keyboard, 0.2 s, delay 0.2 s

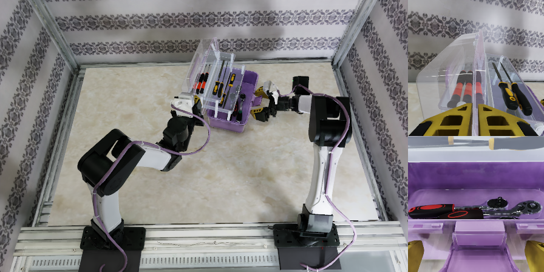R 181 917 669, -92 29 26, 27 2 96, 84. L -47 778 589, 25 -2 97, 96 -16 -25, 2. Camera 965, -2 87 49, 100 2 0

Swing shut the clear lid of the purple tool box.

R> a1 L> d16 f1 s4 i2 j8 x2
